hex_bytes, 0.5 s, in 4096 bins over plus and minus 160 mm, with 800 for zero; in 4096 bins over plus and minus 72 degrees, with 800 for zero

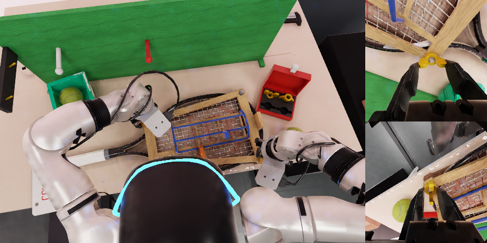R 227 630 103, 0 100 0, -94 0 35, 24. L -106 625 210, 0 100 0, -70 0 -71, 45. Camera 692, 0 95 31, 100 0 0

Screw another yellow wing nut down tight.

8008028088097FCB3EFFF80580D8058027F8A88934
